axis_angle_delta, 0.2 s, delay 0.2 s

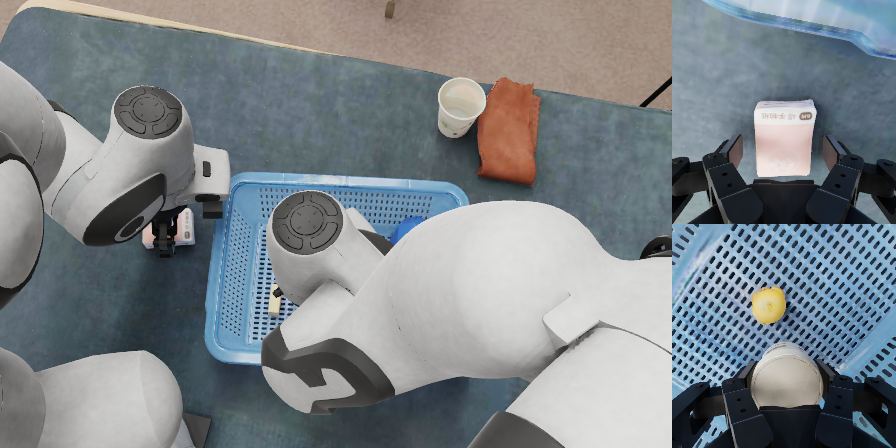R 244 63 43, 0 1 -100, -64 -77 -1, 49. L 313 306 32, -5 16 -99, -95 -31 0, 71. Camera 28 -19 989, 33 8 -94, 23 -97 0

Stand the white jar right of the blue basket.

right position: 3.0 -6.8 7.9; rotation: -0.97 0.22 0.12 0.6; gripper: 0.9
left position: -0.7 -1.4 6.7; rotation: 0.55 0.41 -0.73 2.1; gripper: 7.1
